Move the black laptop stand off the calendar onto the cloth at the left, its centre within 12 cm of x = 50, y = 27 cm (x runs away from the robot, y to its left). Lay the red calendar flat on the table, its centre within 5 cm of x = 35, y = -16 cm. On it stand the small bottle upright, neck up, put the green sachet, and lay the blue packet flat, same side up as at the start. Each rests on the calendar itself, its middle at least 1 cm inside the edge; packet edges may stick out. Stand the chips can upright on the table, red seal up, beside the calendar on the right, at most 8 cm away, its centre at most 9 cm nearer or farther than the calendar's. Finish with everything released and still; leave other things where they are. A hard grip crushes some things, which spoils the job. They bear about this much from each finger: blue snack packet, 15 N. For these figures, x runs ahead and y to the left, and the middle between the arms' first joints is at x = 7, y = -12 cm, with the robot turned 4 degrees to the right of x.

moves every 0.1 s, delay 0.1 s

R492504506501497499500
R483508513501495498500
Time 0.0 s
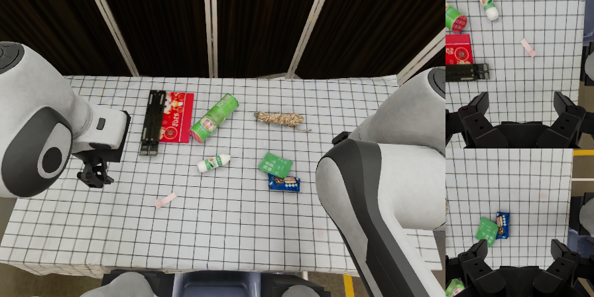C568 R559634287500600497495497400085e552547172 L435635297501600497493497400085e426547181

R467517524502490496500
R454525533502485495500
R441533542502482494500
R433538548501480493500
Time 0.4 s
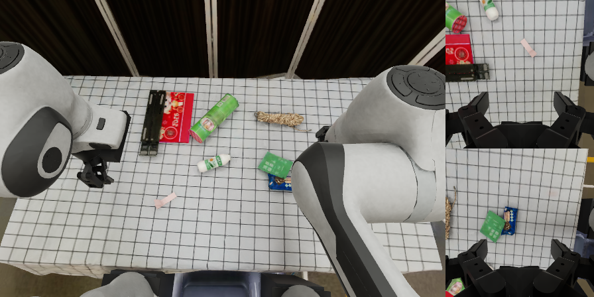C568 R551637293504600501505501400085e552546176 L435635297501600497493497400085e426547181

R430540553501480493500
R430540556501479492500
R431540558502479492500
R431541559502479492500
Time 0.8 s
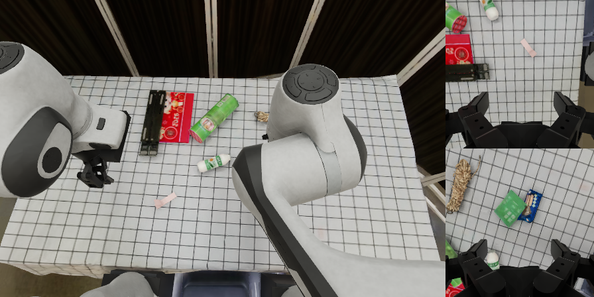C568 R528648308512599507530503405085e550541197 L435635297501600497493497400085e426547181

R431541559502480492500
R430542559502480492500
R429542560502480492500
R428542560502480493500
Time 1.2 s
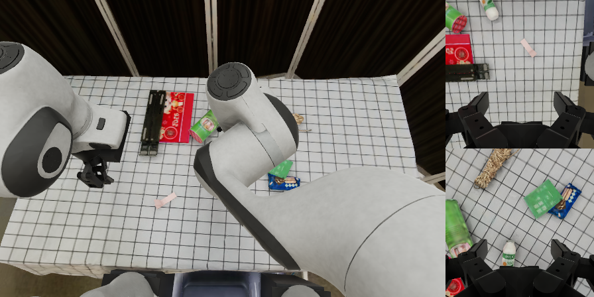C568 R511657322518597514549503413085e546541218 L435635297501600497493497400085e426547181

R433540556502482494500
R439537552502483495500
R448534545502486495500
R455532540502488495500
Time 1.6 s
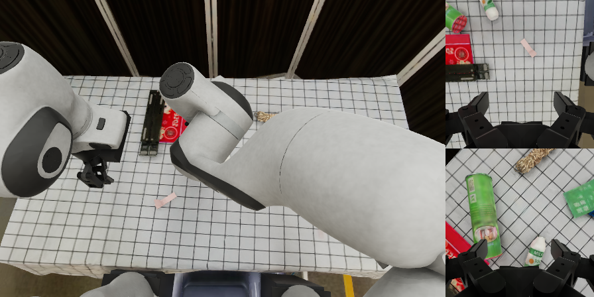C568 R492667336521596520566502425085e541548240 L435635297501600497493497400085e426547181

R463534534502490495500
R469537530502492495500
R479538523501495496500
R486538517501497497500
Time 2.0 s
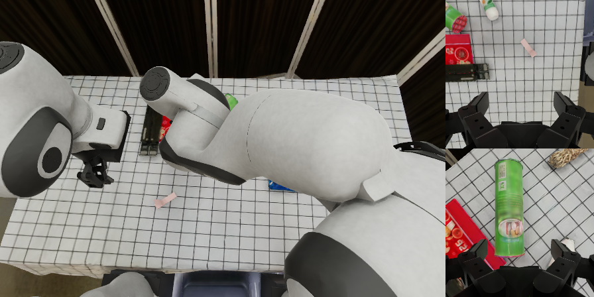C568 R481676344521595524574501433085e536555252 L435635297501600497493497400085e426547181

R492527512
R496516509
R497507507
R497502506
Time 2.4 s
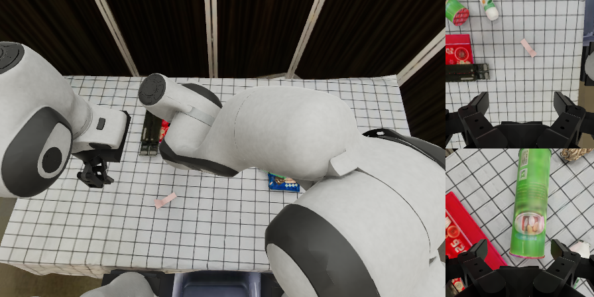C568 R479684346522595524575499434085e533560258 L435635297501600497493497400085e426547181

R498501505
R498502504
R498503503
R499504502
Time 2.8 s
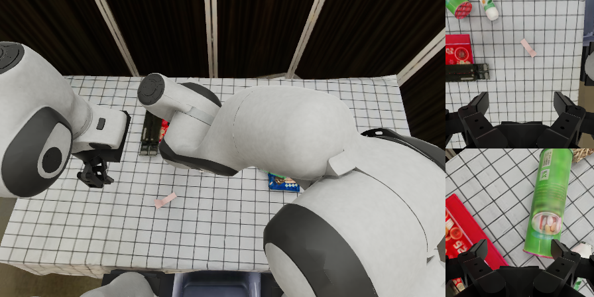C568 R479683347523594525575500434085e533561258 L435635297501600497493497400085e426547181

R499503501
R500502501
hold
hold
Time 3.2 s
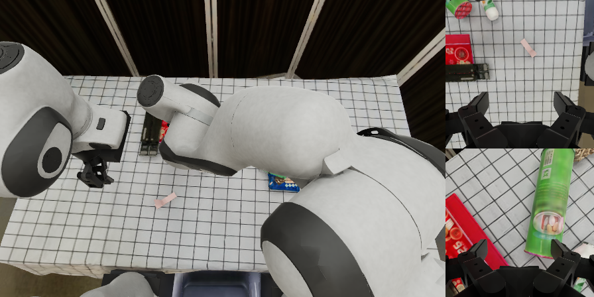C568 R478684347523594526575500434085e532561258 L435635297501600497493497400085e426547181

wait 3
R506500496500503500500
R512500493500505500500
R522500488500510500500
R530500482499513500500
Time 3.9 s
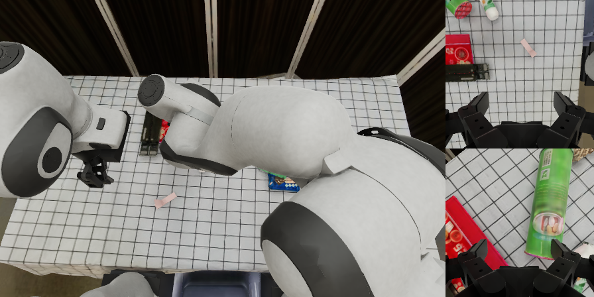C568 R480685348523594525572500431085e532561258 L435635297501600497493497400085e426547181

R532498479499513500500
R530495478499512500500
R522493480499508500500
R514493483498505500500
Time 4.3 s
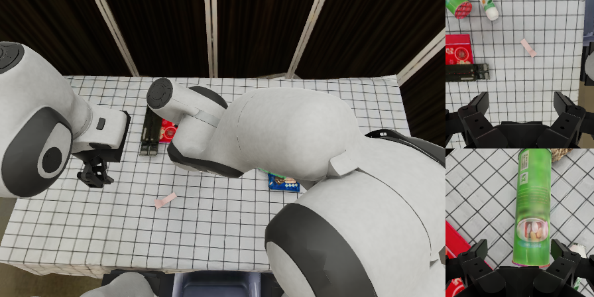C568 R487686345527593523565500424085e533560257 L435635297501600497493497400085e426547181

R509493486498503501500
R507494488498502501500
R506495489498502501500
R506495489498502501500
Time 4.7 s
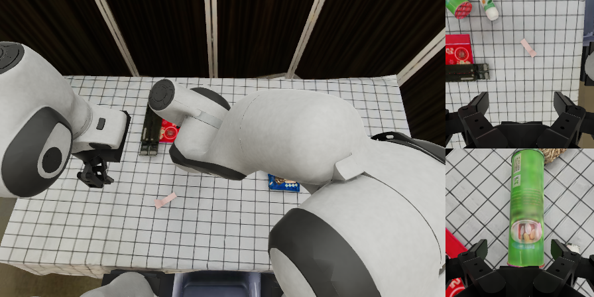C568 R488685344527593523564500423085e534558256 L435635297501600497493497400085e426547181

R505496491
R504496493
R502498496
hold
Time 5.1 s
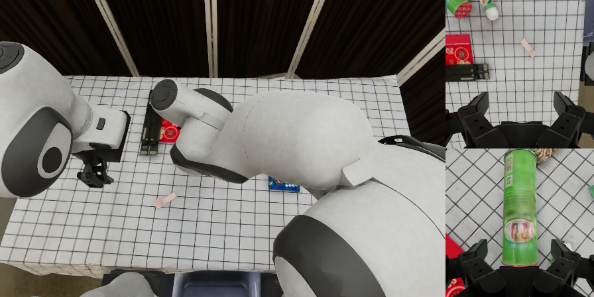C568 R490684342527594522562500422085e535557254 L435635297501600497493497400085e426547181

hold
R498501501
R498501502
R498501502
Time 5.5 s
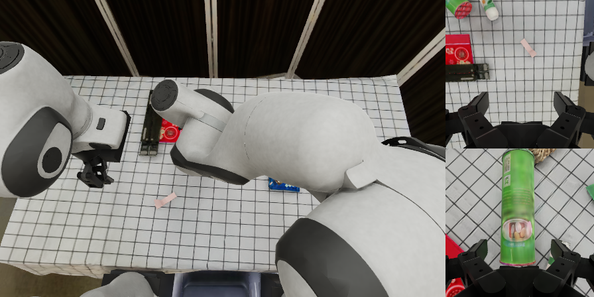C568 R490684341527594521562500422085e535557254 L435635297501600497493497400085e426547181

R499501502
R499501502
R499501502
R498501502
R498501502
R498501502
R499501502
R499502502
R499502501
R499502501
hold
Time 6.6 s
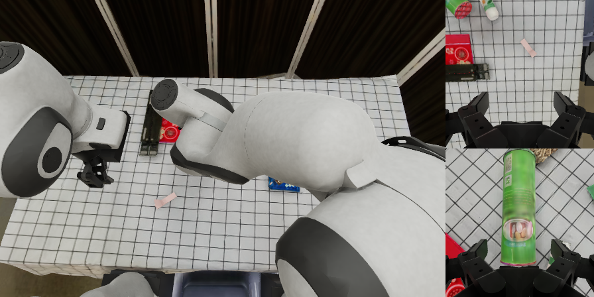C568 R489684341527594521563500422085e535557254 L435635297501600497493497400085e426547181

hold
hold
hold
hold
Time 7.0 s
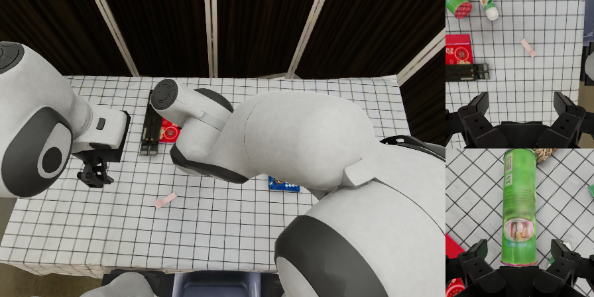C568 R489684342527594521563500422085e535558255 L435635297501600497493497400085e426547181

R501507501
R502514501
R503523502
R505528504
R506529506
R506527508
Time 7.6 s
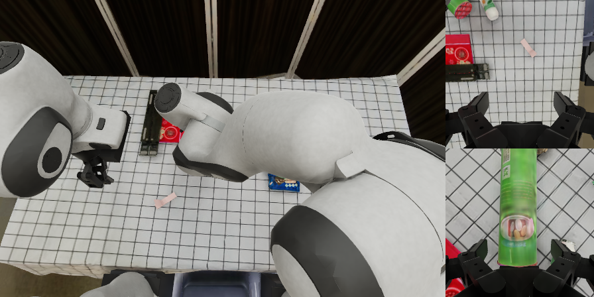C568 R490691341526595519563499422085e534560258 L435635297501600497493497400085e426547181

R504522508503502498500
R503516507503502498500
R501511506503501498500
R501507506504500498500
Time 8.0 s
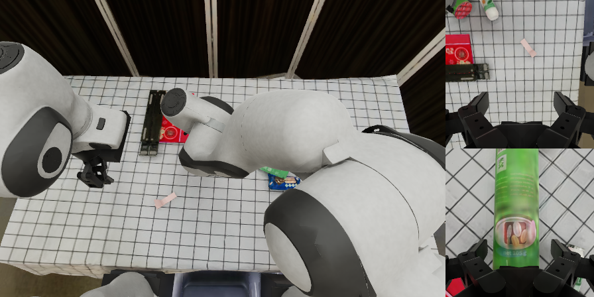C568 R491697342526595518562498422085e534563261 L435635297501600497493497400085e426547181

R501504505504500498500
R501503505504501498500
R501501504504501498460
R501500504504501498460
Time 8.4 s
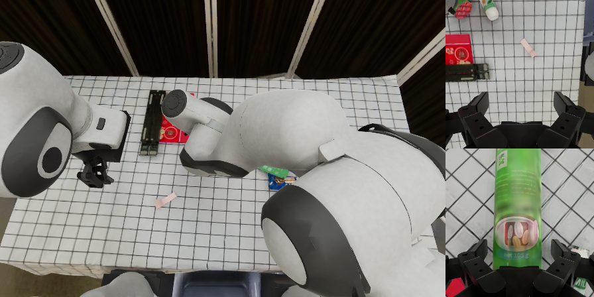C568 R491699342526595518562498422081e533564262 L435635297501600497493497400085e426547181

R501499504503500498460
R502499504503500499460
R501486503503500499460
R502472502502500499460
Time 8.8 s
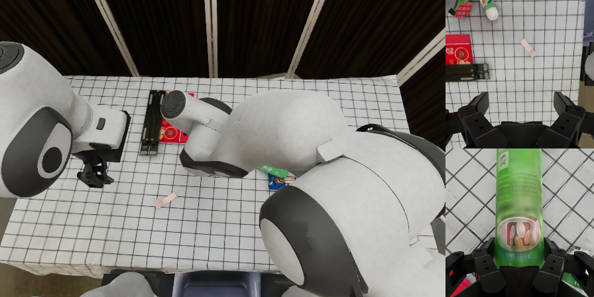C568 R490699343526595519562499422061e533563261 L435635297501600497493497400085e426547181

R503449500500499499460
R506429496498498500460
R514418482487492501490 L500506508500494500500
R522416470479486502490 L500512515500489500500
